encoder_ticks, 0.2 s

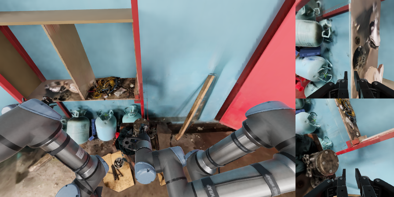R joints 9 -65 -136 -77 27 32, 324 -3 283, 89 8 -45, 44 -36 82, 24. L joints -32 -106 -112 -20 50 -44, 588 697 223, 76 1 -64, 64 0 76, 18. Camera -63 -44 917, 70 0 -71, -2 -100 -2
2151,1303,502,1174,2356,2416,24,1685,842,779,1816,2612,1543,18

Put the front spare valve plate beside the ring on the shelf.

done
